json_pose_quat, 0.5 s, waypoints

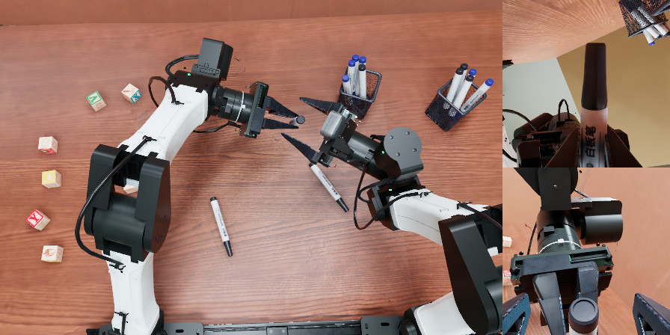R 368 -40 223, 52 85 4, 79 -50 36, 66. L 389 -34 175, -16 -94 -30, 88 -27 38, 13. Camera 29 32 896, 35 2 -94, -3 -100 -3
{"right": {"position": [0.368, -0.040, 0.223], "rotation": [0.230, -0.532, -0.444, -0.684], "gripper": 0.066}, "left": {"position": [0.389, -0.034, 0.175], "rotation": [0.465, 0.710, 0.383, -0.365], "gripper": 0.013}}

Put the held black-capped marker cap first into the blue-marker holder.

{"right": {"position": [0.367, -0.039, 0.221], "rotation": [0.233, -0.531, -0.445, -0.682], "gripper": 0.000}, "left": {"position": [0.389, -0.034, 0.191], "rotation": [0.478, 0.707, 0.370, -0.367], "gripper": 0.000}}
